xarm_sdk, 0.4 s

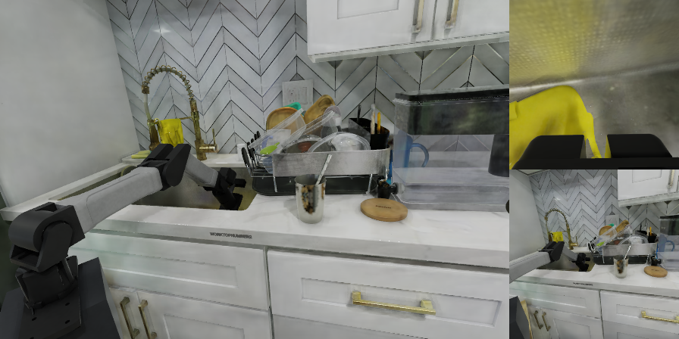R 524 322 20, 49 31 -81, 52 -85 -1, 0. Camera 99 -477 543, 54 78 -32, 80 -59 -8
arm.set_servo_cartesian([524.2, 322.5, 20.4, -179.4, -35.6, 31.1])
arm.set_gripper_position(0)

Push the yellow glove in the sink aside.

arm.set_servo_cartesian([538.5, 316.9, 87.2, -180.3, -37.1, 30.6])
